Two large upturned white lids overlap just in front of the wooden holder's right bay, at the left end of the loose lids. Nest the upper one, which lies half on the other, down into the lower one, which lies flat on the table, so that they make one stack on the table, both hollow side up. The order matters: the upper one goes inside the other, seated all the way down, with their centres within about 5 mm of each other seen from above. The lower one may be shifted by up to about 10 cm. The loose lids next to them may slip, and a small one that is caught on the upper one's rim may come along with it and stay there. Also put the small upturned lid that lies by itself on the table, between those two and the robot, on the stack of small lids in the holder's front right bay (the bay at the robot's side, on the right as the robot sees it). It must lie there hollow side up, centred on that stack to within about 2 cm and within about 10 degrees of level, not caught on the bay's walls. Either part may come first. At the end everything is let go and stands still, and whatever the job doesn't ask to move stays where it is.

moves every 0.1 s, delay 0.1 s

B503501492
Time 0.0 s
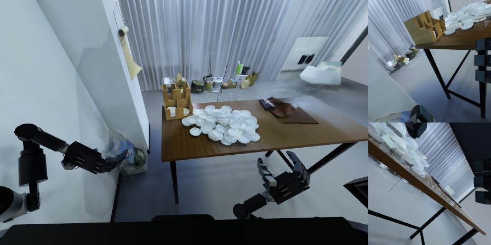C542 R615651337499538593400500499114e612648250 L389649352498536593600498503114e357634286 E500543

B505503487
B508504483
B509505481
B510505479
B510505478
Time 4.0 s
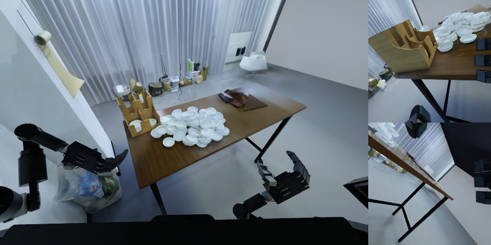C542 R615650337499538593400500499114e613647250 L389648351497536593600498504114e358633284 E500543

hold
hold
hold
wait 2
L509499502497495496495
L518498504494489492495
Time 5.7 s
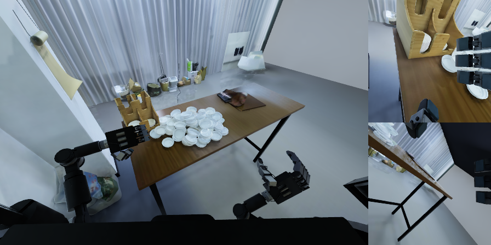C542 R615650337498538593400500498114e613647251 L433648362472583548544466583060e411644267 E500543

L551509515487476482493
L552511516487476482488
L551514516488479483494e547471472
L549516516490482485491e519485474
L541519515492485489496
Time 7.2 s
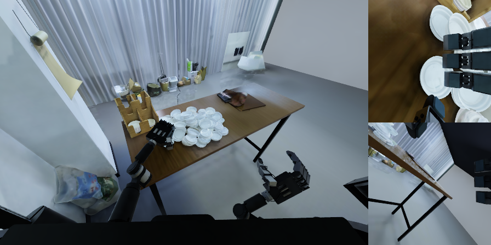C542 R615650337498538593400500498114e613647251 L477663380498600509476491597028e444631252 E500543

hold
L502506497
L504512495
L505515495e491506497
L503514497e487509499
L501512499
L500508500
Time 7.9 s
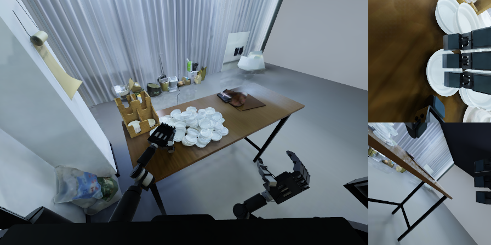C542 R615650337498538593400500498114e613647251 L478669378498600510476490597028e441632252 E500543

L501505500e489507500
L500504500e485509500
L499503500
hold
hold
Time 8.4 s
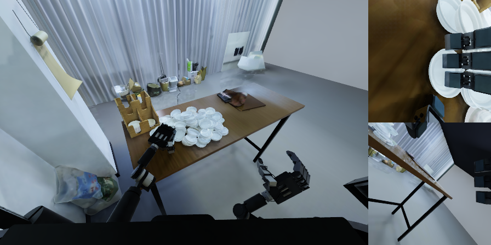C542 R615650337498538593400500498114e613647251 L479670379500599510476490597028e438634252 E500543

hold
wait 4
L499503499500500500485
L499504499500500500485
L500504500500500500493
L500503500500500500488e490506501
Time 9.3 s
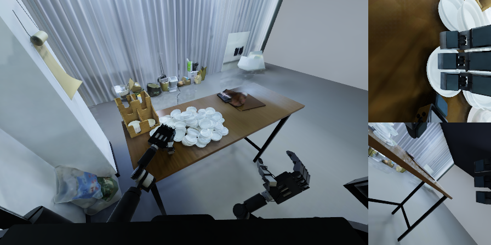C542 R615650337498538593400500498114e613647251 L479671378500599510476490597007e438634252 E500543

L500503500e489506501
hold
L499496500
L500491499
L499485500
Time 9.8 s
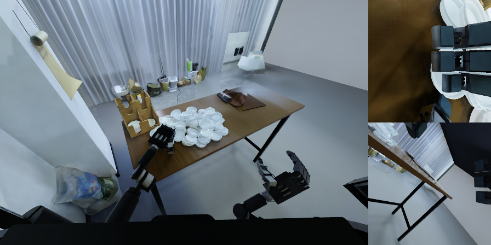C542 R615650337498538593400500498114e613647251 L478671378500600509476491597000e433637252 E500543

L498478501
L496478501e472513506
L495481502e468514510
L496491501
L498497501
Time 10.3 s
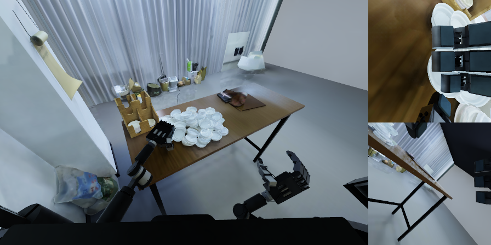C542 R615650337498538593400500498114e613647251 L477662378500600509476491597000e424641254 E500543

L500500500
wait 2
L497489506501501499500
L493478511503502498500
L484466522505503499500
L479459529506504498500e432503555
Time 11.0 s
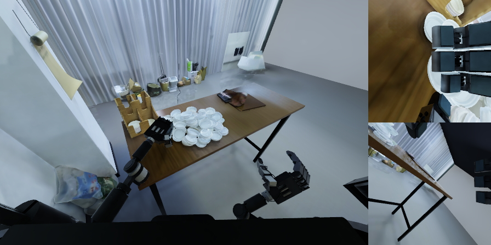C542 R615650337498538593400500498114e613647251 L475654382504599512479489597000e412643263 E500543

L470461539508505498500
L468466543507506497500
L464477547507505497500
L462484549507505497500
L467492543505504496500
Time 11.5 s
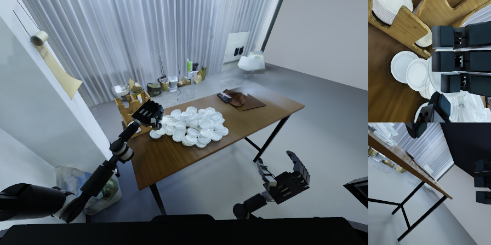C542 R615650337498538593400500498114e613647251 L459639402508597524487478597000e394641282 E500543

L471497538504504497500
L478499528503503497500
L485497520502502498500
L493498510
L498499503
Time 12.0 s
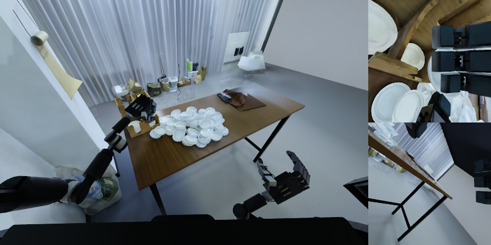C542 R615650337498538593400500498114e613647251 L447638417514595528490473596000e395636294 E500543

hold
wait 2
L496502507500501500500
L492505515500502500500
L492506515
L494507511
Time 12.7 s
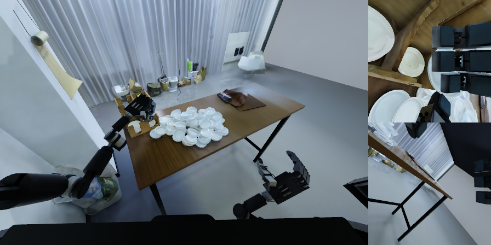C542 R615650337498538593400500498114e613647251 L445640421514595528492473596000e394633298 E500543

L496513506
L498516502
L500519500
L501521500
L501521500
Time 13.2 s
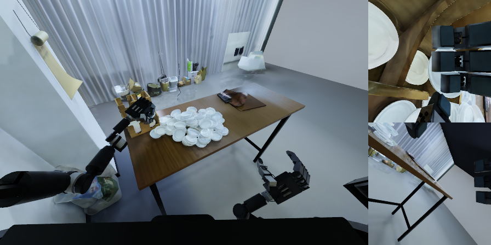C542 R615650337498538593400500498114e613647251 L443649424513595528493472596000e397631301 E500543

L500521499
L499517499
L499515499
L499510499
L500506500
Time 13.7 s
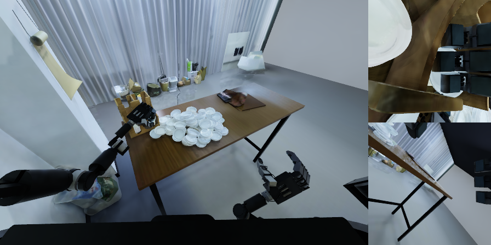C542 R615650337498538593400500498114e613647251 L442658423514595528493473596000e399630303 E500543

L500503500
hold
hold
hold
L500499500500500500514
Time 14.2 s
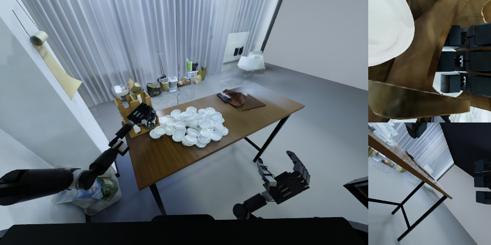C542 R615650337498538593400500498114e613647251 L442658423515595528493473596000e399629303 E500543

L500499499501500500510
L499499499
L499497499
L500492499
L501488499
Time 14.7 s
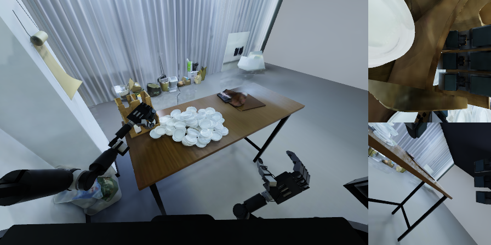C542 R615650337498538593400500498114e613647251 L442657423515595529492472596011e399630302 E500543

L505479496
L508471492
L522477477500500501508
L534488464500500501508
L537502458497501503505
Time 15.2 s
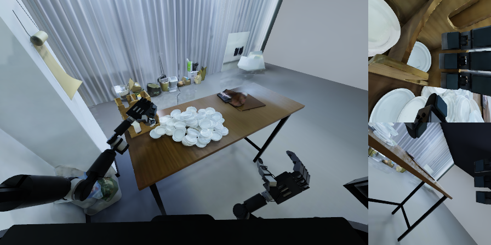C542 R615650337498538593400500498114e613647251 L449646417514595529492472596018e397635294 E500543

L534511460495501505505
L522520470494501507500
L511525479492502509500
L504520488493502508500
L501514493496501506500e490499503
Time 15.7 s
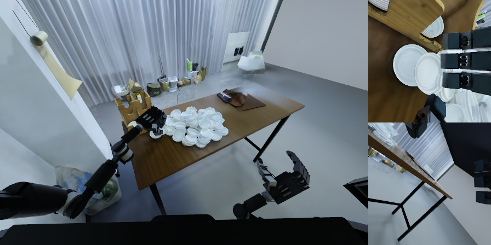C542 R615650337498538593400500498114e613647251 L462655400504599515498485599022e395640284 E500543

L500506497e499500500
L500502499
hold
hold
L500507501
L501514502500498500500
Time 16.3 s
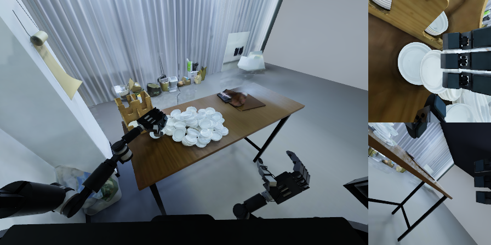C542 R615650337498538593400500498114e613647251 L462657400501599515499485599022e394640284 E500543

L502517500
L502516499
L501512499
L501509499
L500505500
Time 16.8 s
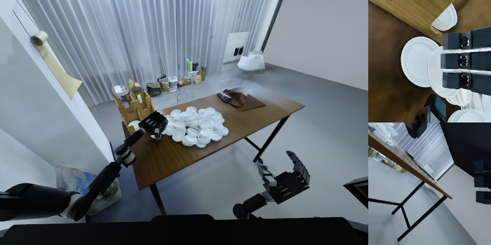C542 R615650337498538593400500498114e613647251 L462664401501599515497485599022e400641282 E500543

L501503499
hold
hold
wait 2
L500501500500500500492
L500502500500500500492
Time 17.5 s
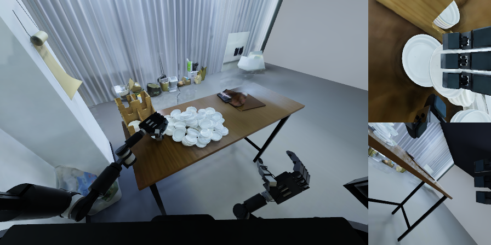C542 R615650337498538593400500498114e613647251 L462665401501599515497485599016e401641282 E500543

L500502500500500500491
L500501500500500500488
hold
hold
L500498500
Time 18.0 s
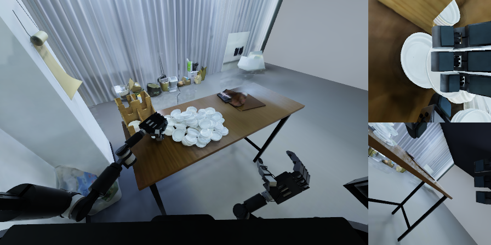C542 R615650337498538593400500498114e613647251 L463666401501599515497485599000e401641282 E500543

L500496500
L497494501
L496492502
L494492503
L493493503
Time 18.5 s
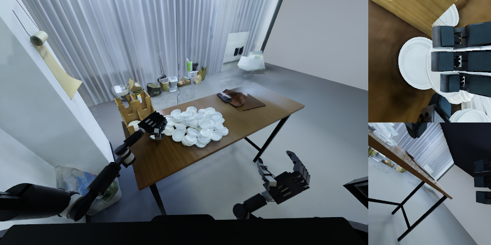C542 R615650337498538593400500498114e613647251 L461664401502599514497486599000e400641282 E500543

L495496502
L498499501
hold
hold
L497500498
L494500495
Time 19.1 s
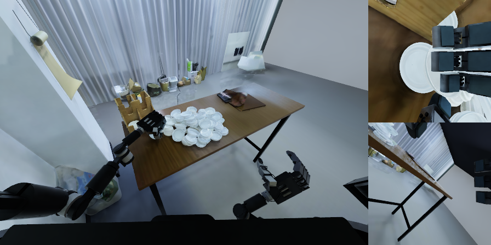C542 R615650337498538593400500498114e613647251 L460662401502599514497486599000e397641282 E500543

L490500492
L487503490
L490508492
L493513495
L497512497500500499514
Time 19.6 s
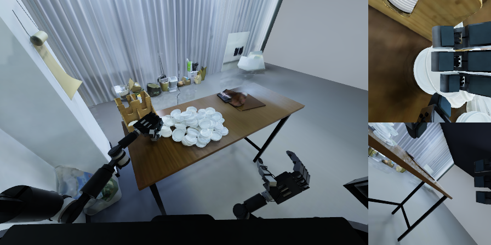C542 R615650337498538593400500498114e613647251 L455664397501599515497485599000e394642279 E500543

L500510499500500499506
L502504499499500499507
L502499499498500499510
L504495498496501497513
L506492496493501494509
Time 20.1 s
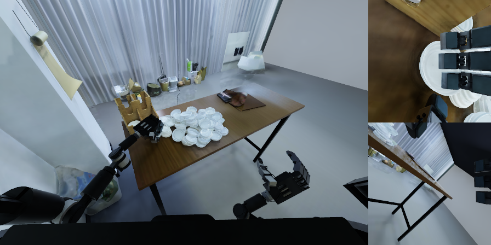C542 R615650337498538593400500498114e613647251 L456667396505599511497490599022e394643278 E500543

L506491497493501494514
L506492498494501495511
L503496499497500498500
hold
hold
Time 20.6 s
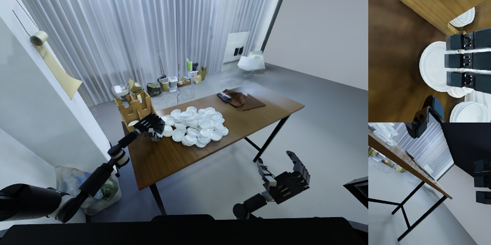C542 R615650337498538593400500498114e613647251 L458663395513599502497498600035e390641281 E500543

hold
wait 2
L506504498
L512509495
L509510496
L503509499
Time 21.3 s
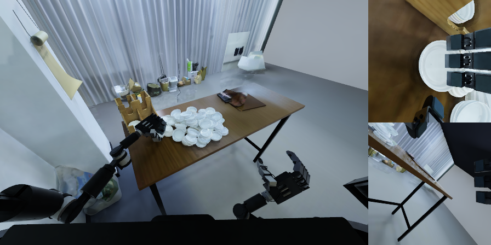C542 R615650337498538593400500498114e613647251 L461665395512599504497496600035e393642280 E500543

L501508500
L500507500
L500505499
L500504499
L499503500
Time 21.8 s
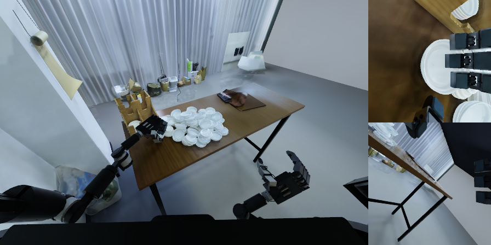C542 R615650337498538593400500498114e613647251 L461667395513599504497496600035e396642280 E500543

L499502500
L500502499
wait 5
L499492500
L499483500
L499472493499501499521
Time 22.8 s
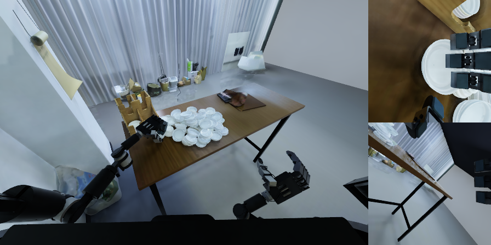C542 R615650337498538593400500498114e613647251 L461666394513599502497498600035e393642279 E500543

L499462486499501498521
L498467475500501498538
L498475466500501497530
L499483468499501497528
L499487476500501498517
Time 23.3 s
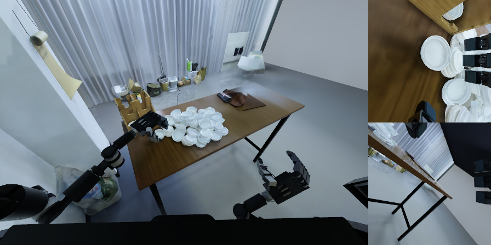C542 R615650337498538593400500498114e613647251 L462649381519598501499499600099e376640278 E500543

L499493488500501499505
L500499497
hold
hold
hold
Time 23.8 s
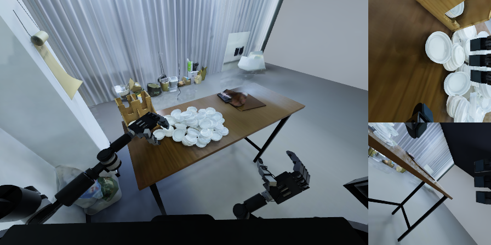C542 R615650337498538593400500498114e613647251 L462648378520598500500500600103e373640277 E500543

hold
L501507510501499502473
L502516521501499503473
L502522527500499504472
L503524530501498504466
L501521522501499503500
L500517513500500500493
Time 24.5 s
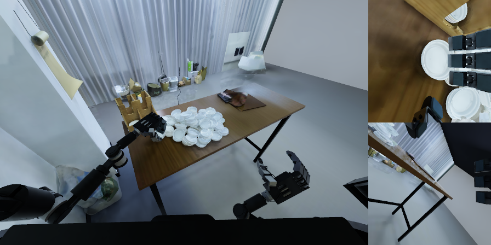C542 R615650341498538593400500498114e612647254 L461658392513599502497498600042e383641282 E500543

L500509506
L501502501
hold
hold
hold
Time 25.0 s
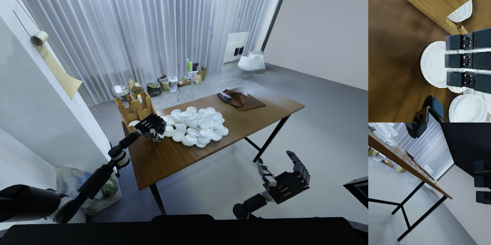C542 R615650337498538593400500498114e613647251 L461662392512599502498498600035e390642279 E500543

hold
L502506500
L504512501
L504513500
L502511500
L500508500
L500506499
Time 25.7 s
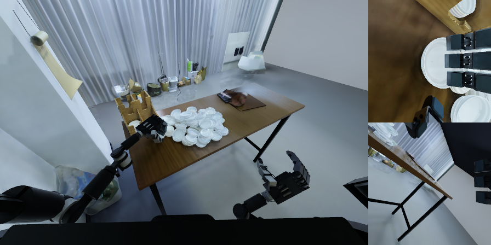C542 R614650341498538593400500498114e612647254 L461665396513599503497497600035e394642281 E500543

L498504498
L495503497
L492503495
L490502493
L489502493
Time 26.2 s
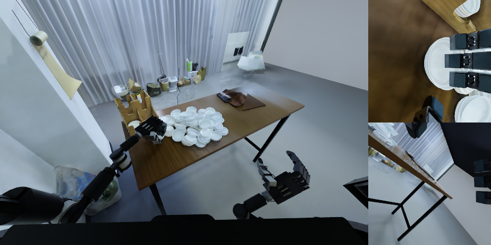C542 R615650337498538593400500498114e613647251 L461667391513599503498497600035e394643277 E500543

L489502493
L492503495
L494503496
L496502498
L497503499
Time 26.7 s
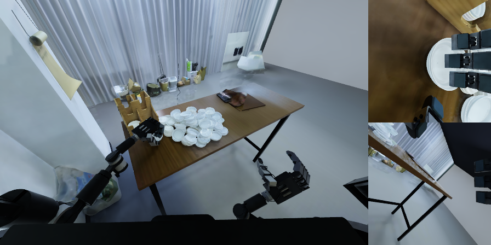C542 R615650337498538593400500498114e613647251 L457667388513599503498497600035e391644274 E500543

L498502499
L500502499
L500502500
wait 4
L500499501
L501498501
L501496502
